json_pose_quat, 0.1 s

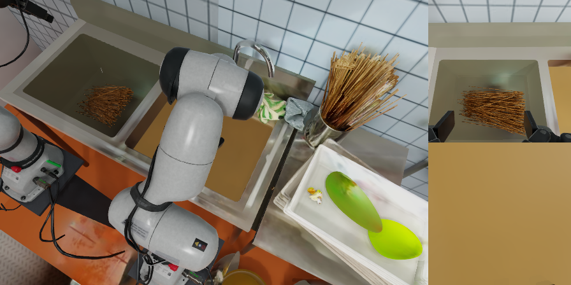R 342 -151 102, -25 2 -97, -95 17 25, 16. L 348 360 651, 48 -2 -88, -1 -100 2, 90. Camera -29 -447 1208, 39 21 -90, 47 -88 0
{"right": {"position": [0.342, -0.151, 0.102], "rotation": [0.090, 0.638, -0.759, -0.092], "gripper": 0.016}, "left": {"position": [0.348, 0.360, 0.651], "rotation": [0.009, 0.969, -0.001, 0.247], "gripper": 0.090}}

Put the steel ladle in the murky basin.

{"right": {"position": [0.338, -0.145, 0.089], "rotation": [0.083, 0.645, -0.754, -0.092], "gripper": 0.000}}
